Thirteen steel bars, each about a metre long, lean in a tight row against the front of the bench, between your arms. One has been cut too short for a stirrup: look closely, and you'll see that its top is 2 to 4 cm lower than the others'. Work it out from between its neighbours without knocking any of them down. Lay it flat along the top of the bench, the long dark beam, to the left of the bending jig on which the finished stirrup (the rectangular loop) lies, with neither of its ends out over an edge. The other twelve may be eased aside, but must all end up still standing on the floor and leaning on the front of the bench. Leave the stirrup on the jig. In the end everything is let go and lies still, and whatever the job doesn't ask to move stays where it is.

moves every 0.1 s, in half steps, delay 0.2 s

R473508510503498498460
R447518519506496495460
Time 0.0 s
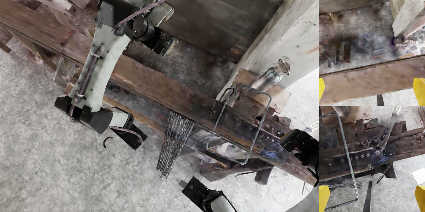C572 R602642263530590533575498434094 L498644355532586540577501436094

R426520524510496493460
R447506512510500493460
R448508510510504493460
R446516517510504493476
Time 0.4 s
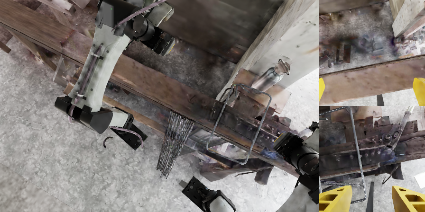C572 R591646266529588537580499440024 L498644355532586540577501436094

R431522521510502493494
R455510510510506493500
R458510511510510493500
R450514516511508492500
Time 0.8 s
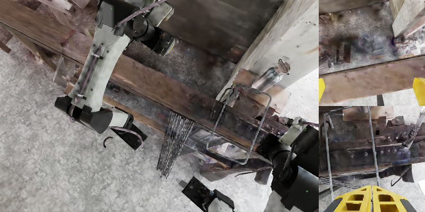C572 R580650270529586542583499444000 L498644355532586540577501436094

R435520520513506493500
R463510510511510495500
R465510510513514493500
R456512517513510491500
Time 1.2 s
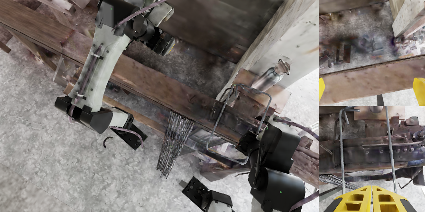C572 R569654273530584546585499447000 L498644355532586540577501436094

R441518521515508489500
R468508514514512492500
R471508514515514494500
R460510519517512493500
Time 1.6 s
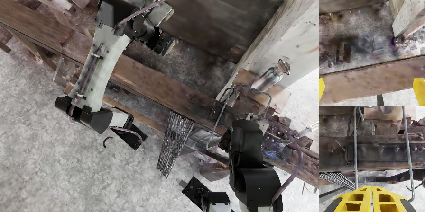C572 R559657276530581550587498450000 L498644355532586540577501436094

R442518525517508490500
R464512519514512492500
R470516520517512493500
R462522523519510491500
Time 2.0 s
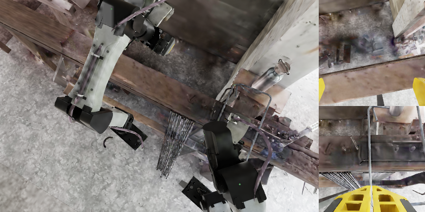C572 R548661279532578554588497452000 L498644355532586540577501436094

R447532526519506491500
R469522518514508492500
R473526517517510493500
R465530520520508493500
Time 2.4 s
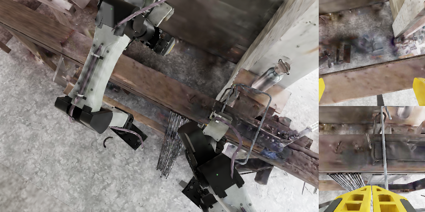C572 R539667283534574559588497453000 L498644355532586540577501436094

R455546523520506490500
R473534514516506491500
R479536512516506491500
R476542518519506491500
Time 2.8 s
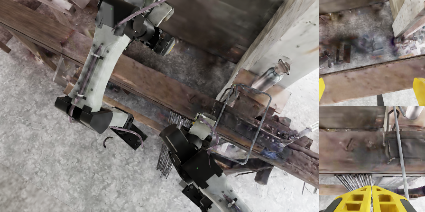C572 R532674285535569563589498454000 L498644355532586540577501436094

R469558518519504489500
R483544510515504489500
R491544509516506491500
R489548513521506492500
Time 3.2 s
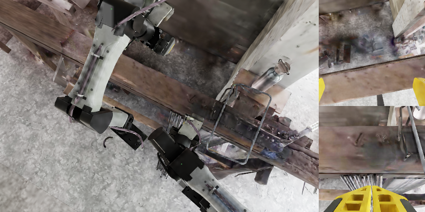C572 R525684288536564568589498455000 L498644355532586540577501436094

R485568511519504489500
R495550504513504488500
R501548502513504488500
R499552506519506491500
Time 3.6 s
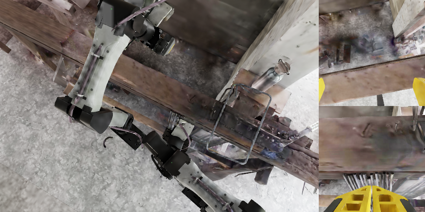C572 R521695290537558573589499455000 L498644355532586540577501436094

R499572506516504488500
R507552500511504487500
R509550499512504486500
R504554502517504490500
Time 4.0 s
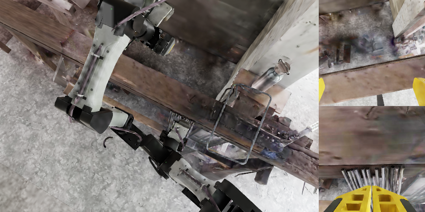C572 R519707291539552576589501454000 L498644355532586540577501436094

R506570498514504485500
R515554494507504483500
R512538496509502486500
R507530500512502489500
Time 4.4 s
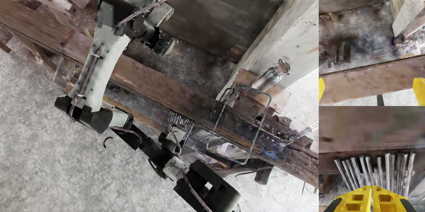C572 R519718292540547579589503454000 L498644355532586540577501436094

R508534497508502487500
R509530496507502485500
R508520497506502488500
R508514497506502488500
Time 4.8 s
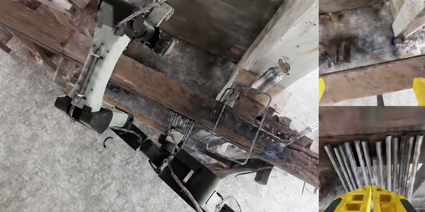C572 R518724292540543581588505454000 L498644355532586540577501436094

R506510498506502491500
R506510498506502491500
R504510499506502491500
R504510499506502491500
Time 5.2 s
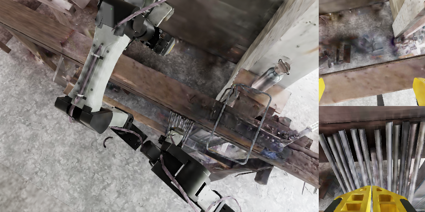C572 R519728292541541582589504454000 L498644355532586540577501436094

R503504500507502493500
R501498502505502494500
R500494500505502494500
R498492501506502495500
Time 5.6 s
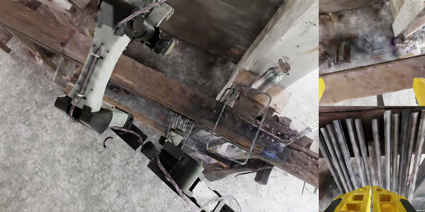C572 R519730292542540582589503454000 L498644355532586540577501436094

R498492501504502495500
R500492503505502496500
R500492503505502496500
R498490504506502498500
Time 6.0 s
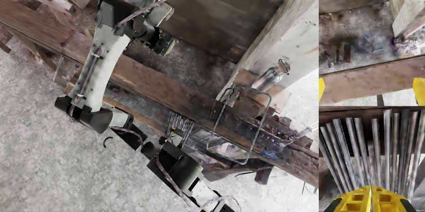C572 R519730291542539582589501454000 L498644355532586540577501436094

R498492504505502496500
R498490504505502496500
R498490504506502498500
R498490504506502498500
R498492504505502496500
R498492504505502496500
R498490504506502498500
R498490504506502498500
R498492504505502496500
R498492504505502496500
R498490504506502498500
R498490504506502498500
R498490504505502496500
R498492504505502496500
R498490504506502498500
R498490504506502498500
R498490504505502496500
R498492504505502496500
R500496507502500496500
R503500510496498495500
R505502511493496493500
R508504514491496491500
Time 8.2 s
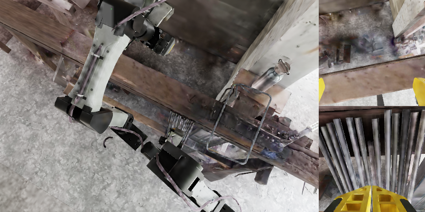C572 R519730292541539582589501454000 L498644355532586540577501436094

R509502516490494490500
R507502513491496491500
R507502513493496493500
R508502514495496496500
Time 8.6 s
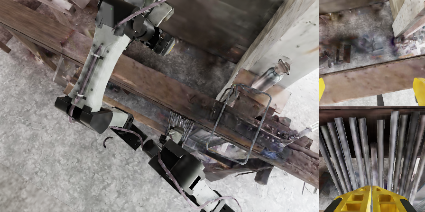C572 R520731293541541581590497456000 L498644355532586540577501436094

R508500514
R509504513493498497500
R511506512493498497500
R510504510
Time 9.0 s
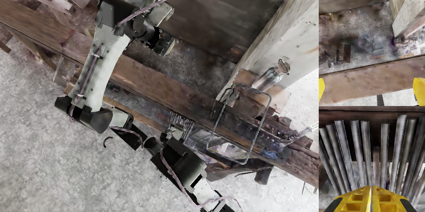C572 R520731295540543581591496458000 L498644355532586540577501436094

R509502513496498501500
R509504513
R509504513
R508504511496498501500
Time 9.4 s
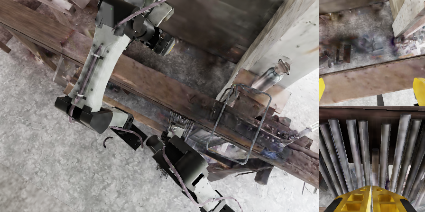C572 R522732297539546580591495458000 L498644355532586540577501436094

R509506513493496500500
R509506513494498502500
R500500500500500500500
R500500500500500500500
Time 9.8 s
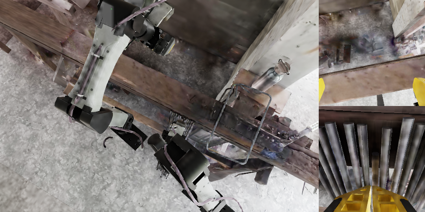C572 R522732298538546580591495459000 L498644355532586540577501436094

R500500500
R499498498
R499498496
R499496496
R499494498
R500492500
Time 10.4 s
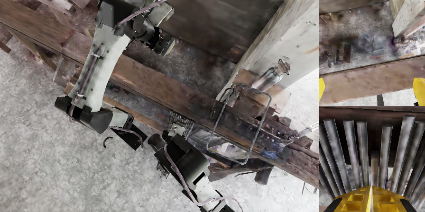C572 R522732298539547579591493460000 L498644355532586540577501436094

R498490501
R498490501
R501490504504502505500
R505490506505504506500
R504490509505502506500
R505490511503502508500
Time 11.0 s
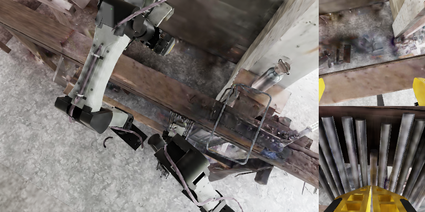C572 R522732297538547579591493460000 L498644355532586540577501436094

R508492514502502506500
R509494516499500506500
R500500500500500500500
hold
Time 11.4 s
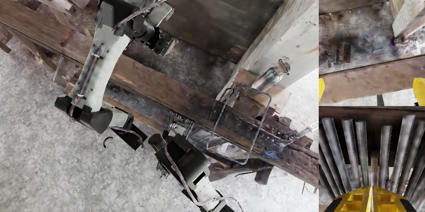C572 R522732298537548580592494461000 L498644355532586540577501436094

hold
hold
R501500502500500500516
R502500503500500500516
R502500503500500500511
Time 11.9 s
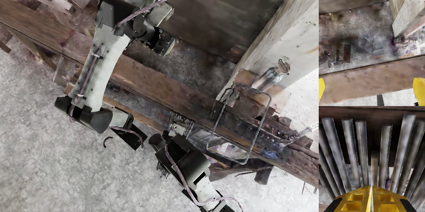C572 R522732298537548580592494461002 L498644355532586540577501436094

R511500502
R510500500500504497485
R512500499500504497485
R509500499
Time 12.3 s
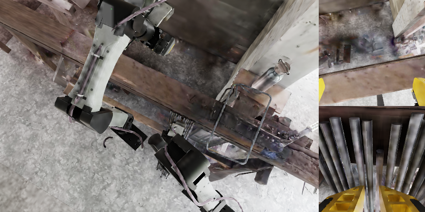C572 R521732298535548580592495462002 L498644355532586540577501436094

R510498500
R510498500
R508498501
R510498500
R510498500
R510498500
R510498500
R508498501
R507498500
R507498500
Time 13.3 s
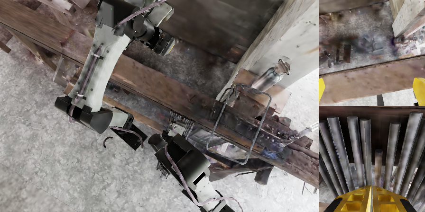C572 R521732298536548580592495462000 L498644355532586540577501436094

R507498500
R507498500
R507498500
R507498500
R507498500
R507498500
R506498498
R506498498
R507498500
R507498500
R506498498
R507498500
R507498500
R506498498
R505494496503504498500
R505492496505504496500
R508492494506506495500
R513492491505510494500
R514494492505508496500
R510498497503506500500
R507498500
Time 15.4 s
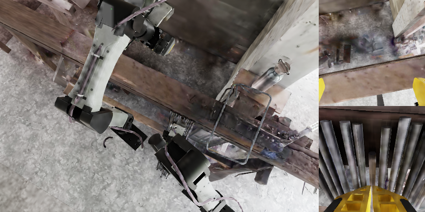C572 R523732297539546579591493459000 L498644355532586540577501436094

R508498501
R511500505
R512500506500502500500
R513502508
R500500500500500500500
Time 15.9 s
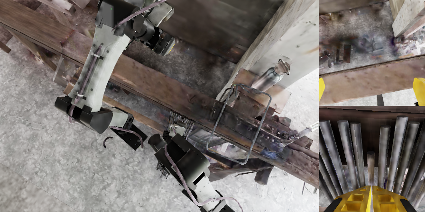C572 R523732297539546580591494459000 L498644355532586540577501436094

hold
R500500500
R499498498
R498498497
R498498497
R498496501
R497498507501500504500
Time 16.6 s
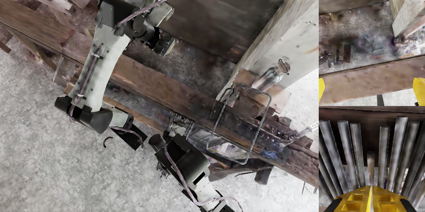C572 R523732297539546580591494459000 L498644355532586540577501436094

R500498510499498506500
R501500512
R500500500500500500500
hold
hold
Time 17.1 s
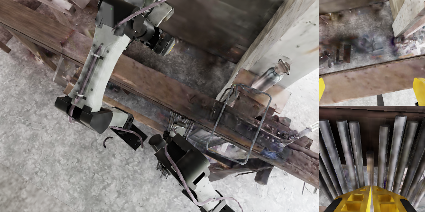C572 R523732297539546580591494460000 L498644355532586540577501436094

hold
R501500502500500500516
R502500503500500500516
R504500502499500498511
R512500499
R512500499499504496485
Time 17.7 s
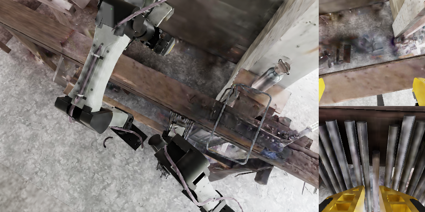C572 R522732298536547581592496461014 L498644355532586540577501436094

R510500497499504496485
R505500496
hold
hold
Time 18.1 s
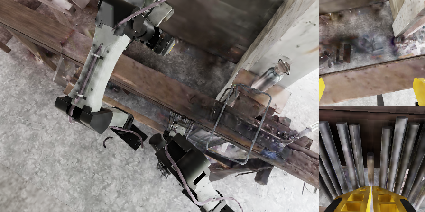C572 R523732298538546580591495459000 L498644355532586540577501436094

hold
R502500499499500498514
R503500500500500500509
R503500500500500500518
R506500501499502498512
R507502500499502498507
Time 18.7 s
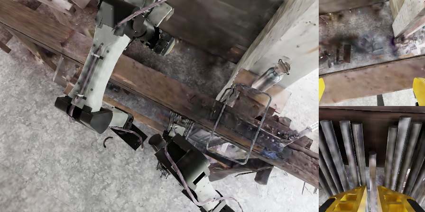C572 R522732298537547580592495460014 L498644355532586540577501436094

R512500499
R512500499
R513500498
R513500498
R513500498
R513500498
R513500498
R512500499
R512500499
R512500499
R512500499
R512500499
R512500499
R503498493502502496500
R493496490503500498500
R495496489
R486496495503496500531
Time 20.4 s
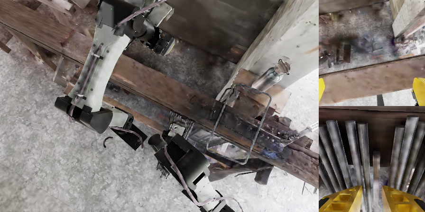C572 R522732298537547580592494460020 L498644355532586540577501436094

R477496499502492503531
R477498502501490504515
R476498505501490504500
R468498511500486507500
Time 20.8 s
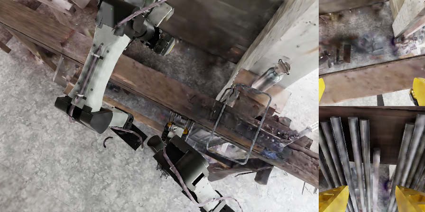C572 R521732296537546581592493461051 L498644355532586540577501436094

R465500513499484508500
R463502514497482510500
R467504512497484510500
R467504512497486510500
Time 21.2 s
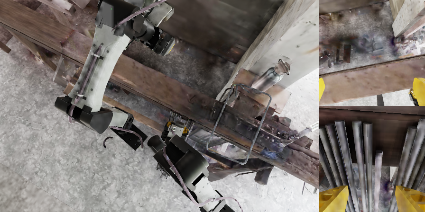C572 R521731297536546582593493463051 L498644355532586540577501436094

R467504512497486510500
R467502512498486511500
R467504512498488511500
R467504512498488511500
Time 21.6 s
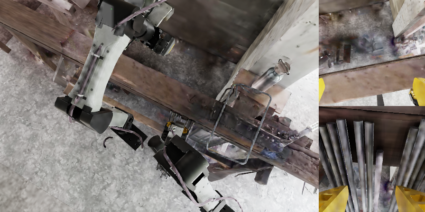C572 R521731297535546582593493464051 L498644355532586540577501436094

R468502514498488511500
R467502512498488511500
R467502512498488511500
R474502504501494509500
R478500496503498508500
R478500496502498506500
R472498503504496509500
R460494509505490511500
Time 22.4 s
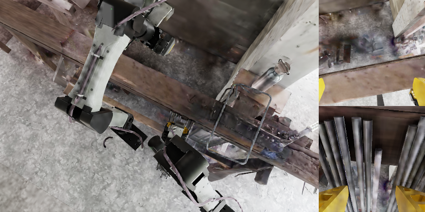C572 R522732296537546581592491463051 L498644355532586540577501436094

R458494511505488511500
R455496513504486512500
R453498514501482512500
R455500513498482511500
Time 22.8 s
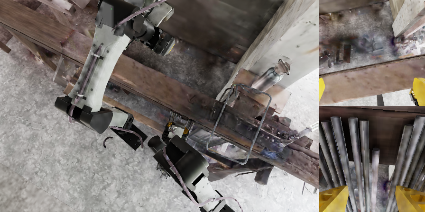C572 R521731297536545581592493463051 L498644355532586540577501436094

R459504512497482510500
R463504514497484510500
R465502513497486510500
R469502512499488508500
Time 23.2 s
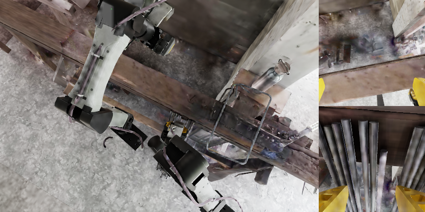C572 R519731297533546582594495466051 L498644355532586540577501436094

R468500511499488508500
R468500511500488507500
R468500511500490507500
R470500510501490509500
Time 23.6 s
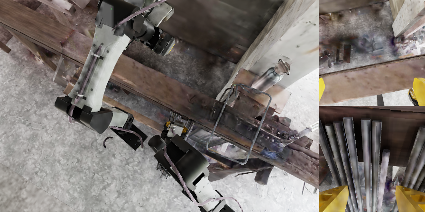C572 R519732298532547582594494467051 L498644355532586540577501436094

R470500510501490509500
R470500510500490507500
R471502508499490508500
R470502510499490508500
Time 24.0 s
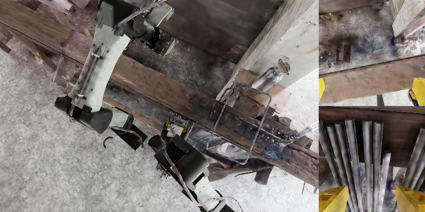C572 R519731298532547582594494467051 L498644355532586540577501436094

R470500510500490507500
R469500508500490507500
R469500508500490507500
R470500510500490507500
R470500510500490507500
R469500508500490507500
R469500508500490507500
R470500510500490507500
R470500510500490507500
R469500508500490507500
R469500508500490507500
R470500510501490509500
R470500510501490509500
R469500508500490507500
R470502507500490507500
R470500507500490507500
R464502509500488510500
